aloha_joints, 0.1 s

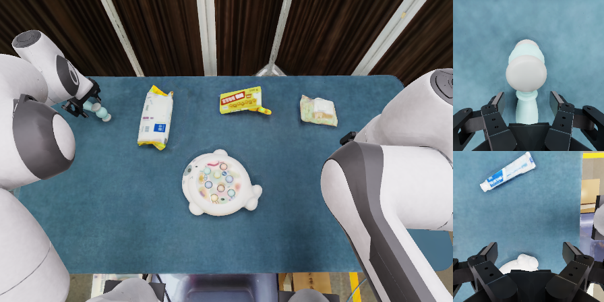R joints 0 -40 1 -155 -1 113 45, 324 -253 299, -3 -2 -100, -100 0 3, 85. L joints 13 42 10 -99 -11 140 102, 616 509 31, 0 0 -100, -89 46 0, 60. Camera 162 -4 856, 36 2 -93, 6 -100 1
[0.233, 0.740, 0.183, -1.723, -0.190, 2.447, 1.778, 0.70, -0.006, -0.691, 0.009, -2.701, -0.013, 1.977, 0.786, 1.00]

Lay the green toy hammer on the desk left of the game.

[0.232, 0.747, 0.184, -1.715, -0.189, 2.446, 1.774, 0.70, -0.006, -0.691, 0.009, -2.701, -0.013, 1.977, 0.786, 1.00]
